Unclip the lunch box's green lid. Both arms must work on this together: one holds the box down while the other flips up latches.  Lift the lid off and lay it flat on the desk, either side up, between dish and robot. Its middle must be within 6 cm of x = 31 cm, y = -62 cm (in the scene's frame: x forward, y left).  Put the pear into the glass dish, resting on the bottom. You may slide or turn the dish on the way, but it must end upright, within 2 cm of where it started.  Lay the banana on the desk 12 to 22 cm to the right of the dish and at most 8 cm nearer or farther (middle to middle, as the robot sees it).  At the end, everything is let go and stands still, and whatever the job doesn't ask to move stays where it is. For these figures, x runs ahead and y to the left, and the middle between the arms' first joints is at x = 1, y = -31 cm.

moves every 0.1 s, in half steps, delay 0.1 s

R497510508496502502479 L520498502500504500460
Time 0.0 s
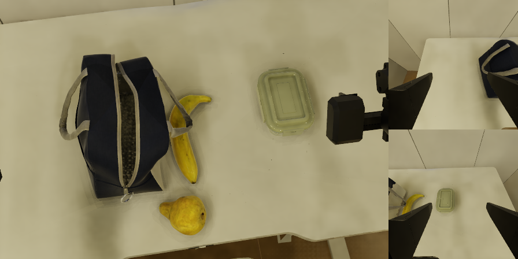C565 R565657337488565575599502514087 L411658316488567574599501515087

R495522514492504503480 L538498506502508498460
R489544529485508507494 L581494512504520496460
R486560541479512510508 L613494517505526494460
R481572548475514512500 L637492519505532494472
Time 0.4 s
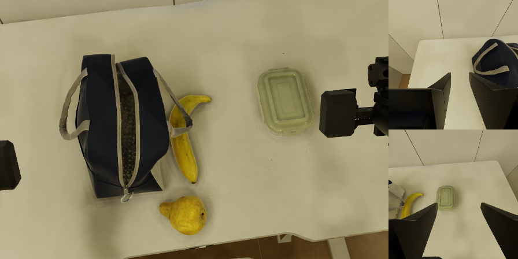C565 R564664341489570570599506509067 L422657318496566575600500506022

R481574550473514511500 L639490519505532494485
R481576550473516513500 L641490520505532494500
R481576550473516513500 L641490520507532495500
R481576550473514511500 L639494519507530495500
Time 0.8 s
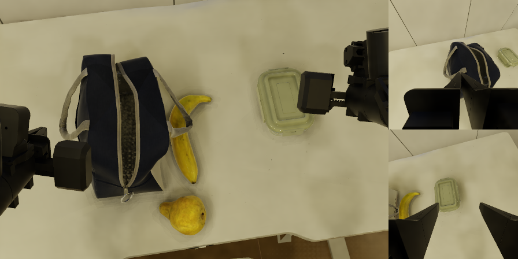C565 R560679351491582557599514496065 L450656322515563576598497483000

R479576550473514511500 L639496517505532494500
R479576550473514513500 L635502513505530492500
R479574552475516514500 L632510511505528492500
R481566546477514512500 L628522508505526492500
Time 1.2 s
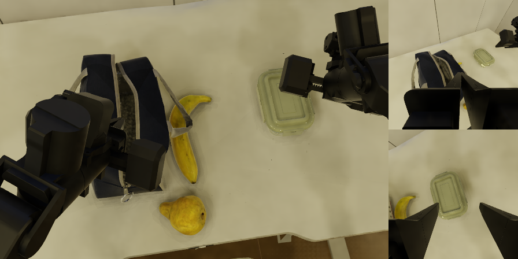C565 R557695360489591541596520483065 L477656325533560573593494463000

R484558539479512510500 L624530504505524492500
R489538527485506507500 L617544499503520490500
R492524517492504503500 L613556495503520490500
R495508510 L609564492503518492500
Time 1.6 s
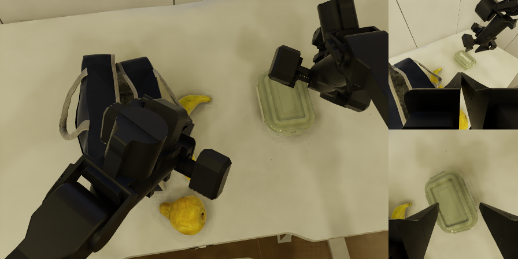C565 R554706367487595529594522473065 L502664326547555569585491448000

R498500504 L607568490503516490500
L593562491501514490500
L579558492501512492500
L553536495502508496500
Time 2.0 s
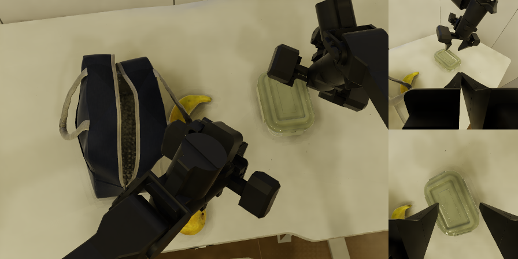C565 R554707367487595529593522472065 L522677324558551564578487439000

L535522495500506496500
L514508497
L504500500
hold
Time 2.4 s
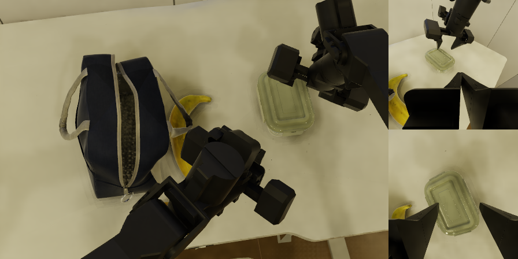C565 R554707367487595529593522472065 L528682324561550562576486437000

hold
R502518500
R504534500
R502544500
R500538502
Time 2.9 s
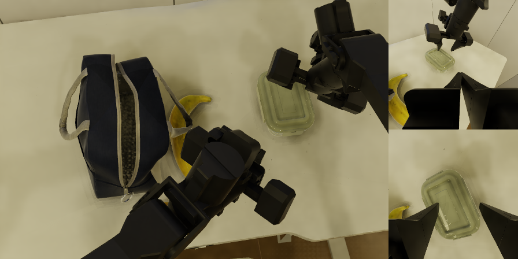C565 R554710367487595529593522472065 L528682323561550562576485437000

R496530504
R492524503
R496520502
R500516500
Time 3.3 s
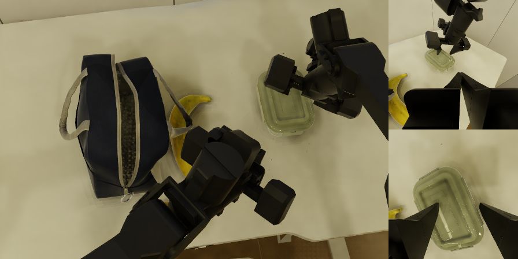C565 R553716368486595530593522472065 L528682323561550562576485437000

R500512498
R502512496
R502510496
R500510496
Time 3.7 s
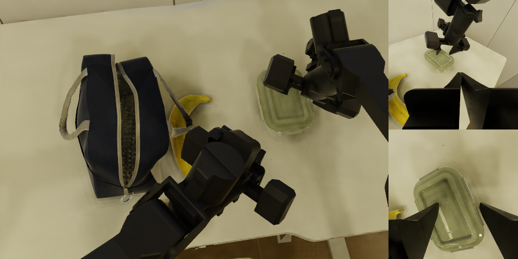C565 R553716369486594531593523473065 L528682323561550562576485437000

R500510496
R502508496
R502508496
R502510496
R500510496
R501512492494510501500
R501514486490522503500
R500514480487532505500
R502512478487538507500
R500512480487534507500
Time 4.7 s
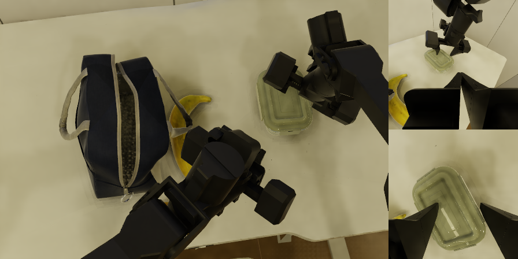C565 R553716367488595529587524457067 L528682323561550562576485437000

R500512482489530505500
R499498490494512501500
R501488494496498500500
R505464492496494500500
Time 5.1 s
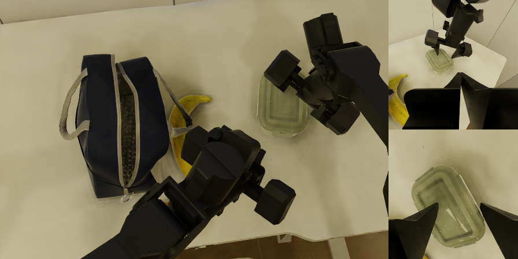C565 R553716364490596526579524443067 L528682323561550562576485437000

R509442491
R507458495
R502486498
hold
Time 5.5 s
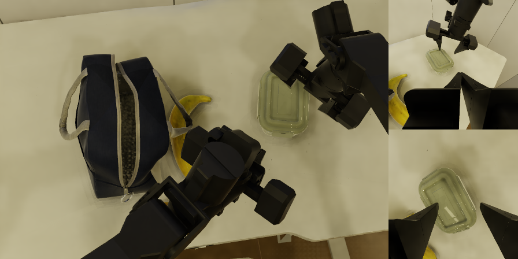C565 R555708363490596525580523444066 L528682323561550562576485437000

hold
hold
hold
R507504495510494497520
R517506492521490492520
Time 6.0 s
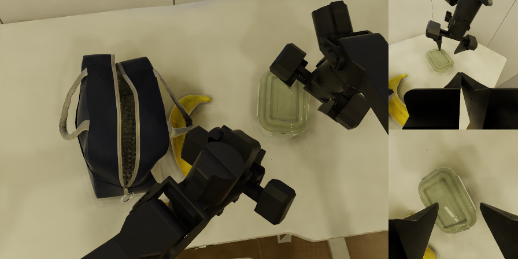C565 R555709363490596525580523445072 L528682323561550562576485437000

R532510481542476484509
R545510472556468477500
R553512467567462474500 L507510515496498498500
R554512465569460472500 L511516531491496493500
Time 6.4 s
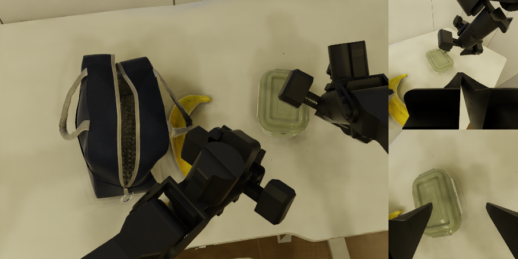C565 R561711358492585551591527468086 L528682324561550562576485437000

R551514467569460472500 L526534565480492482500
R547514468569460474500 L536546590472488475500
R534526479562464478500 L540554606467486471500
R521536488556468479500 L544556609467486469500
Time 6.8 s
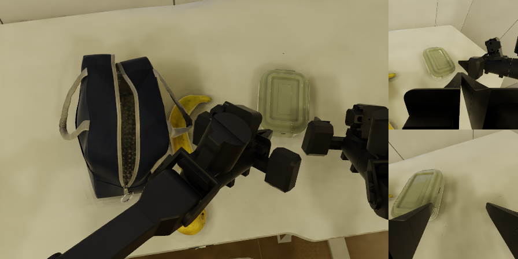C565 R571714353485555582598518506086 L533689338563550559577466446000

R502546500544474482500 L546558607467486469500
R493550509536480485500 L544560605467486471500
R491538511523488492500 L539564578478490480500
R493522507515492495500 L531570553489494489500
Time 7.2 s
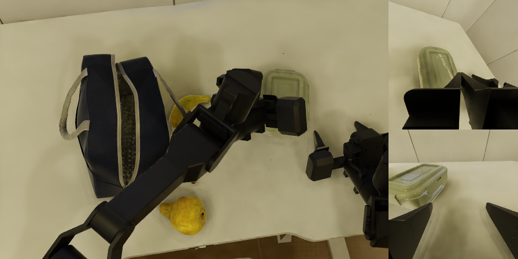C565 R571723353474531591596503526086 L542701359567550555572441465000

R498508504506496497500 L522564526
L507548511
L500536502
L498534498
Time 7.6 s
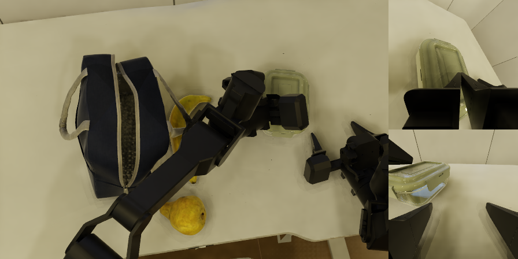C565 R571725354472528592596500529086 L545713363568549555571438468000

L498530496
L494530495
L494526495
L496524496
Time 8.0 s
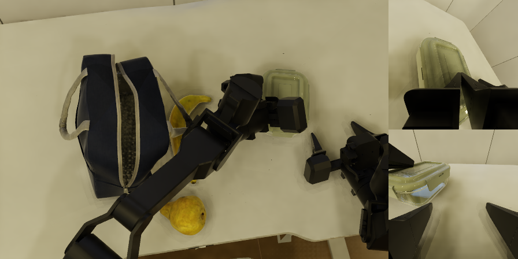C565 R571725354472528592596500529086 L545714363569546556570437466000

L498522496
L498520496
L498520496
L496522498
L496522498
L498524496
L498522496
R491504513 L498522496
R482508524500500502500 L496522498
R479506532 L496524498
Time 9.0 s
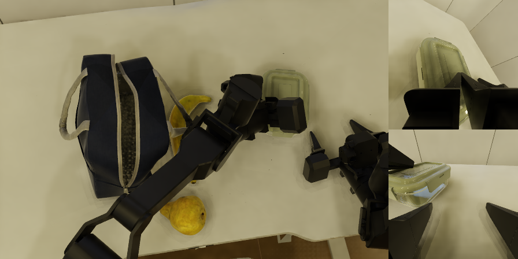C565 R569725355472527592596500530086 L545714363569546556570437466000

R481504534 L498524496
R488502525 L498520496
R492500515 L498522496
R497494506 L498524496
